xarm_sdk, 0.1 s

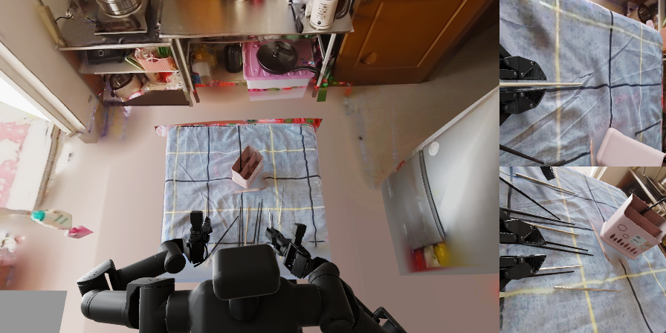R 281 -110 60, 62 41 -67, 3 -86 -50, 16. L 344 187 38, 64 -1 -77, 0 -100 1, 15. Camera 38 -23 1377, 39 0 -92, -3 -100 -1
right.set_servo_cartesian([280.9, -109.6, 60.2, -143.0, -33.3, -20.6])
right.set_gripper_position(128)
left.set_servo_cartesian([344.4, 186.9, 38.5, 179.4, -39.9, 0.4])
left.set_gripper_position(114)

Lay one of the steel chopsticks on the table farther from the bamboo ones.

right.set_servo_cartesian([280.7, -109.2, 60.2, -143.0, -33.3, -20.6])
right.set_gripper_position(118)
left.set_servo_cartesian([346.1, 188.3, 49.7, 179.6, -40.0, 0.4])
left.set_gripper_position(128)
